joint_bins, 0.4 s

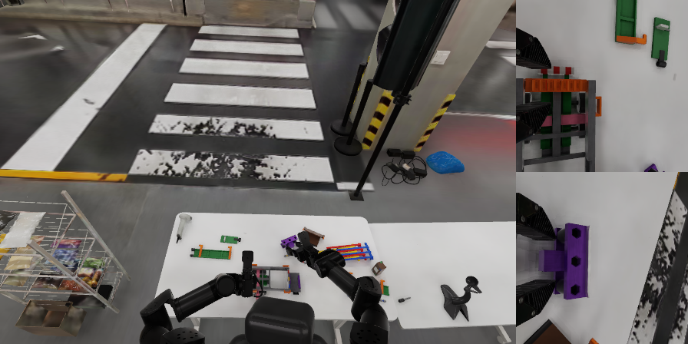R joints -49 -30 74 -55 -63 16 -2, 623 -180 33, 65 29 -70, 42 -91 0, 48. L joints -36 37 -64 -110 105 26 77, 408 77 116, 44 -1 -90, -3 -100 0, 41. Camera -95 78 1398, 69 -4 -72, -2 -100 3

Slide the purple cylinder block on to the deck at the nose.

128 128 128 128 128 128 128 109 128 128 128 128 128 128 128 103
